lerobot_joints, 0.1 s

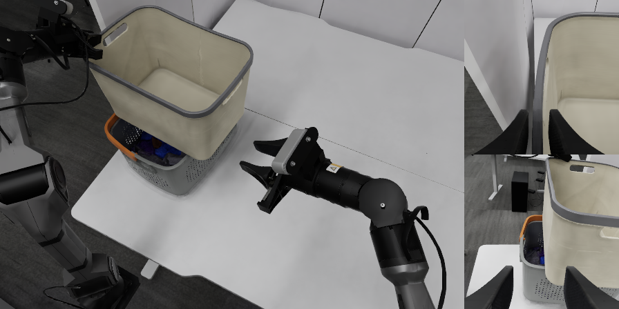R joints 35 96 -100 56 54 -68, 294 73 430, 13 93 -35, 99 -12 7, 39. L joints 47 103 -112 -45 63 54, 432 551 411, 86 -1 -51, -4 -100 -5, 15. Camera 5 -28 942, 46 23 -86, 45 -89 0
{"right_j1.pos": 34.5, "right_j2.pos": 96.3, "right_j3.pos": -100.1, "right_j4.pos": 56.5, "right_j5.pos": 53.8, "right_j6.pos": -68.2, "right_grip.pos": 39, "left_j1.pos": 47.5, "left_j2.pos": 103.2, "left_j3.pos": -111.6, "left_j4.pos": -45.2, "left_j5.pos": 62.6, "left_j6.pos": 54.3, "left_grip.pos": 15}

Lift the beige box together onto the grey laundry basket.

{"right_j1.pos": 34.5, "right_j2.pos": 96.3, "right_j3.pos": -100.1, "right_j4.pos": 56.5, "right_j5.pos": 53.8, "right_j6.pos": -68.2, "right_grip.pos": 40, "left_j1.pos": 47.5, "left_j2.pos": 103.0, "left_j3.pos": -111.2, "left_j4.pos": -45.7, "left_j5.pos": 62.9, "left_j6.pos": 52.9, "left_grip.pos": 40}
